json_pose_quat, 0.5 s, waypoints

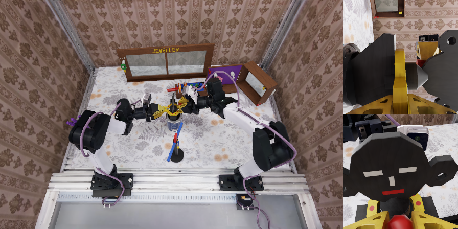R 311 -25 210, 14 91 -38, 99 -16 -1, 18. L 309 64 169, 17 -99 0, 1 0 100, 10. Camera -172 -22 947, 50 4 -86, 2 -100 -4
{"right": {"position": [0.311, -0.025, 0.210], "rotation": [0.363, -0.633, -0.538, -0.422], "gripper": 0.018}, "left": {"position": [0.309, 0.064, 0.169], "rotation": [0.703, 0.705, 0.065, 0.058], "gripper": 0.010}}

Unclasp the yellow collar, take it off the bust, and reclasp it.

{"right": {"position": [0.306, -0.026, 0.213], "rotation": [0.368, -0.628, -0.541, -0.421], "gripper": 0.000}, "left": {"rotation": [0.704, 0.705, 0.064, 0.058], "gripper": 0.000}}
